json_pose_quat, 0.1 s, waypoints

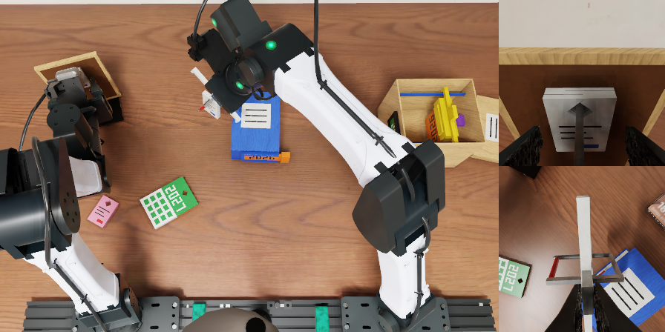R 397 74 195, 24 41 -88, 76 -64 -9, 8. L 451 373 125, 94 28 -21, 29 -96 1, 57. Camera 3 20 883, 34 0 -94, 0 -100 0
{"right": {"position": [0.397, 0.074, 0.195], "rotation": [0.141, -0.883, -0.400, -0.200], "gripper": 0.008}, "left": {"position": [0.451, 0.373, 0.125], "rotation": [0.089, -0.769, -0.114, -0.622], "gripper": 0.057}}

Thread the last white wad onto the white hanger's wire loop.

{"right": {"position": [0.397, 0.074, 0.194], "rotation": [0.144, -0.883, -0.399, -0.203], "gripper": 0.000}, "left": {"position": [0.457, 0.374, 0.123], "rotation": [0.087, -0.771, -0.116, -0.621], "gripper": 0.058}}
